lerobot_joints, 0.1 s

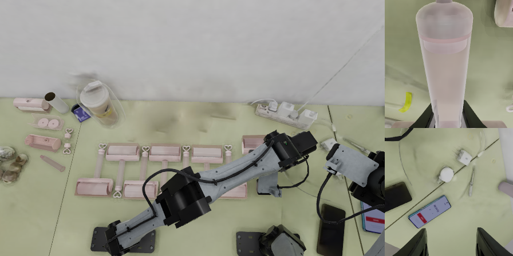R joints -40 65 88 -86 0 -100, 168 -371 314, 36 -30 -88, 78 -42 46, 43. L joints -63 138 130 -73 -8 116, 248 -211 90, 19 -8 -98, -2 100 -8, 20. Camera 57 11 811, 39 1 -92, 3 -100 0
{"right_j1.pos": -39.7, "right_j2.pos": 64.6, "right_j3.pos": 88.1, "right_j4.pos": -85.7, "right_j5.pos": 0.2, "right_j6.pos": -100.5, "right_grip.pos": 44, "left_j1.pos": -63.0, "left_j2.pos": 138.1, "left_j3.pos": 130.2, "left_j4.pos": -73.1, "left_j5.pos": -7.7, "left_j6.pos": 116.1, "left_grip.pos": 21}

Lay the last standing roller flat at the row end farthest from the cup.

{"right_j1.pos": -39.7, "right_j2.pos": 64.6, "right_j3.pos": 88.1, "right_j4.pos": -85.7, "right_j5.pos": 0.2, "right_j6.pos": -100.5, "right_grip.pos": 45, "left_j1.pos": -63.8, "left_j2.pos": 140.4, "left_j3.pos": 131.7, "left_j4.pos": -76.8, "left_j5.pos": -8.7, "left_j6.pos": 116.0, "left_grip.pos": 0}
